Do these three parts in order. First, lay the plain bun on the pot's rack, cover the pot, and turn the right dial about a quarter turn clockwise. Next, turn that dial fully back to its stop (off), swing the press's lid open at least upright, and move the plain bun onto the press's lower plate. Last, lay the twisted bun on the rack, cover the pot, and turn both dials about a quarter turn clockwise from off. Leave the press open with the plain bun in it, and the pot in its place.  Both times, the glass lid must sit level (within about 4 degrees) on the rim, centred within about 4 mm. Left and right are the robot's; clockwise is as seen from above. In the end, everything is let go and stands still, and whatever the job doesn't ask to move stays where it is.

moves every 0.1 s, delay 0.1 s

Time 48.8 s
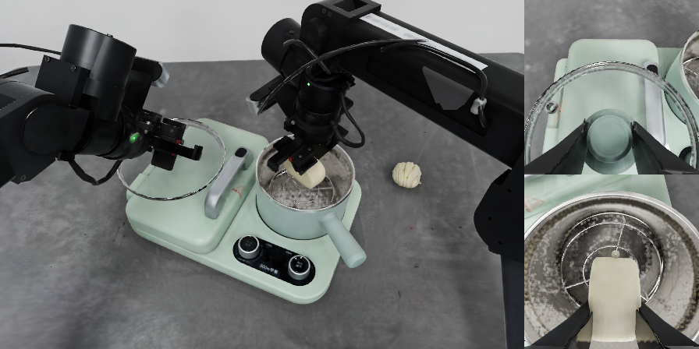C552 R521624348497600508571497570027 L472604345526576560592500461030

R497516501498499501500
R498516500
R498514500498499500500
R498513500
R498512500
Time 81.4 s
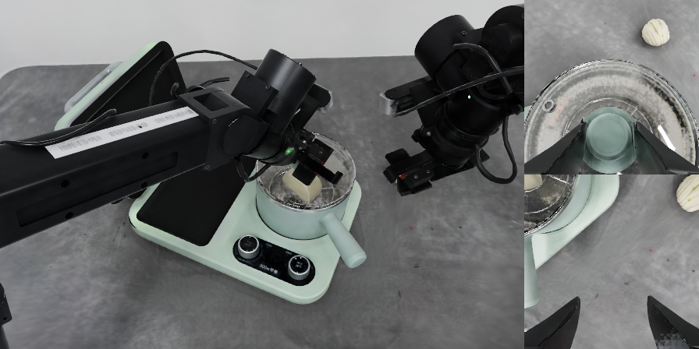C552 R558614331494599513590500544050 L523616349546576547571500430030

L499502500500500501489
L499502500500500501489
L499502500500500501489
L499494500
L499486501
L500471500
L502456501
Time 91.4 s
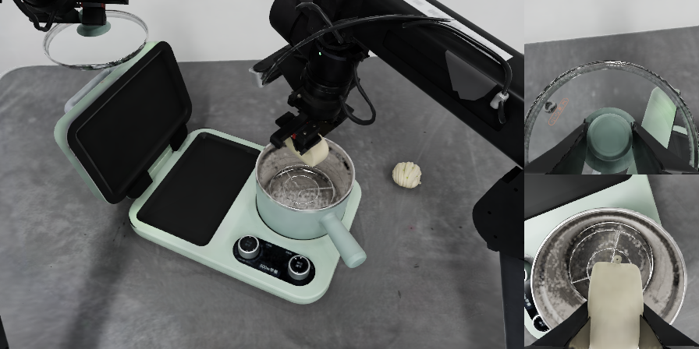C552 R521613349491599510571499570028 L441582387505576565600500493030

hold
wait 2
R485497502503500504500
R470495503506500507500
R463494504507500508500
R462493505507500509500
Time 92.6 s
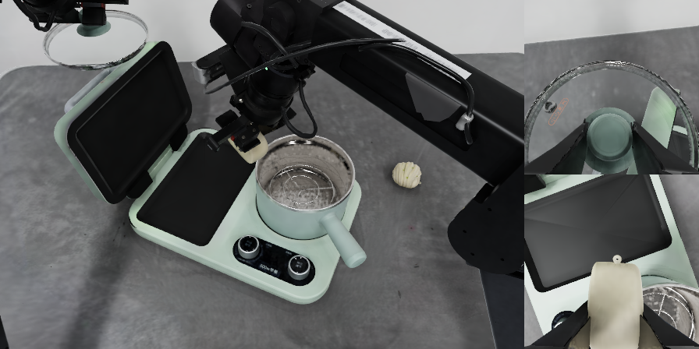C552 R494611350473593525571502570028 L441582387505576565600500493030

R465504506506501507500
R466511506505501505500
R470514506504501504500
R478522505501500501500
R484527505499500499500
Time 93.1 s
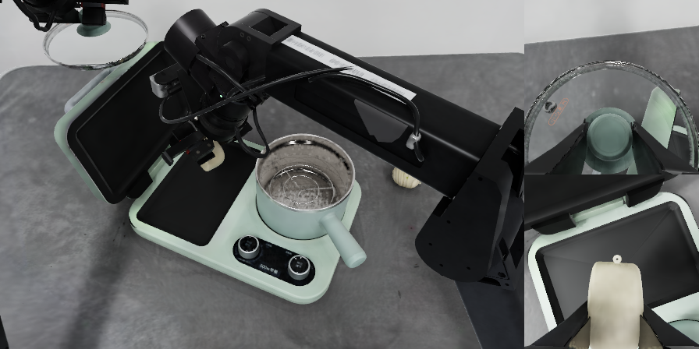C552 R479618350467590529570503571028 L441582387505576565600500493030

R488530504
R491530504497501497500
R492526503497501497500
R496525501497501496500
R498516501498500497500
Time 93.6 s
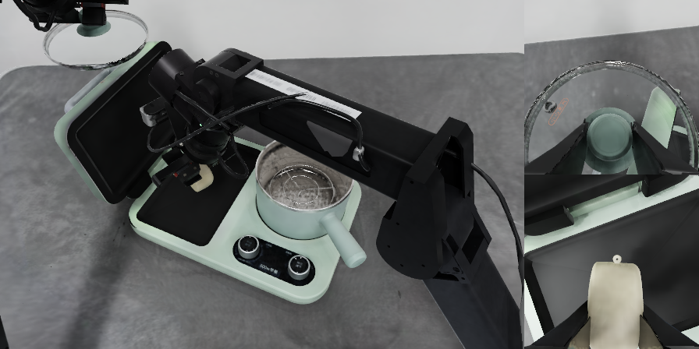C552 R476633351473593524571503570028 L441582387505576565600500493030

R499511502498500497500
R500511501498500497500
R502512500497500497500
R502510501498500497500
R501508501
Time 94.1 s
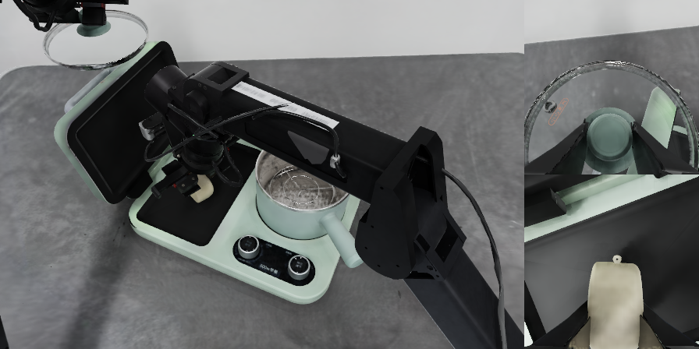C552 R475639351477595520571502570028 L441582387505576565600500493030

R501507501499500498500
R500507501498500498500
R501508501498500498500
R502506500
R501503501499500499524
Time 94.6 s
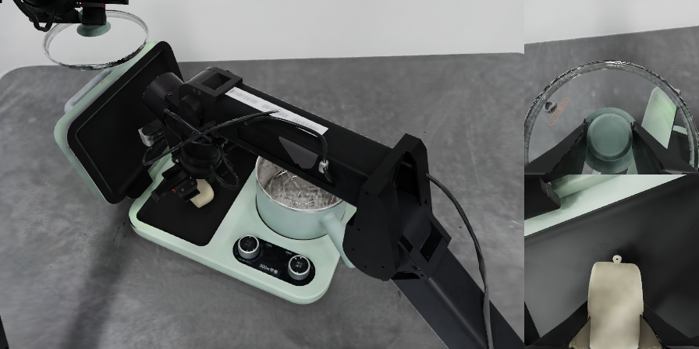C552 R475642351480596518571502570028 L441582387505576565600500493030

R501501501500500499524
R501501500500500499514
hold
R502500501
hold
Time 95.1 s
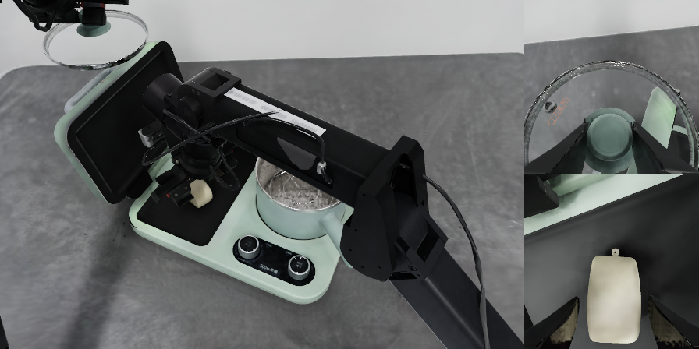C552 R476642351480596518571501570052 L441582387505576565600500493030

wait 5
R502480501504500505500
R503460502509500510500
R517448507509500510523
R531449512506500507523
R539467510501501502512
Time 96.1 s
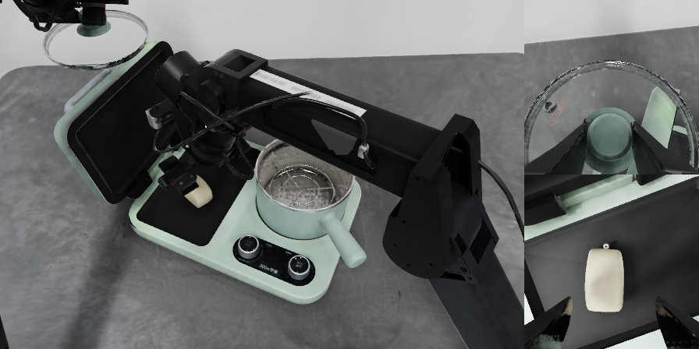C552 R482627353472592526572502570073 L441582387505576565600500493030

R536478505
R531481501
R519485499
R521483501499498500500
R526482502
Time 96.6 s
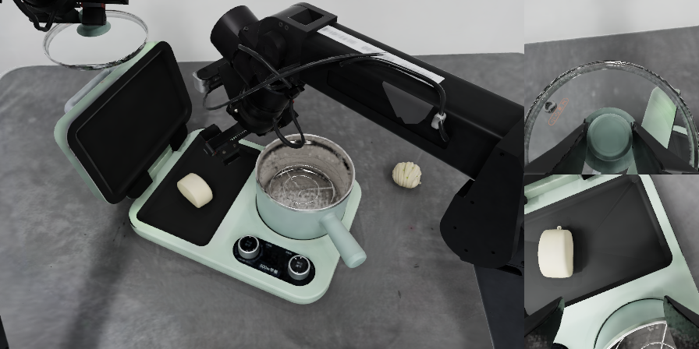C552 R497619356474593526573502569074 L441582387505576565600500493030

R532478502498499500500
R523481502
R522483501499499500500
R525483501
R533481503
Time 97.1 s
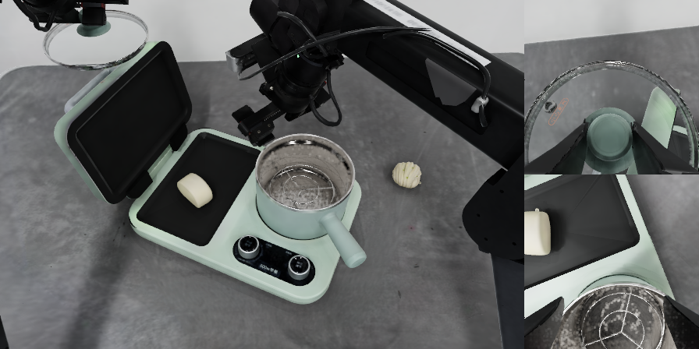C552 R510612359476594523573502568074 L441582387505576565600500493030

R524484502500499500500
R523489501
R528494500499498500500
R536494503498500500500
R525494502
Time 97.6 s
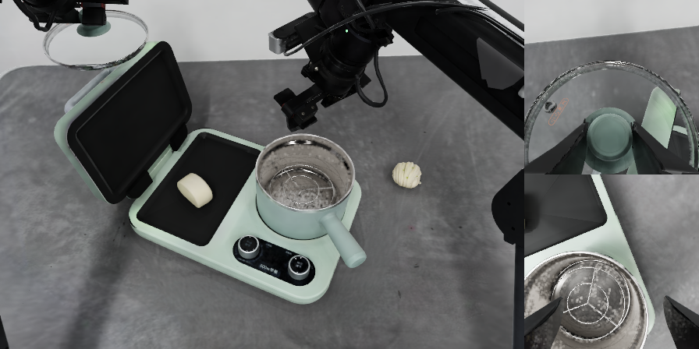C552 R526608362478595523574501567074 L441582387505576565600500493030

R522501500
R525506501499498501500
R533507505
R522504504
R518507503501498501500
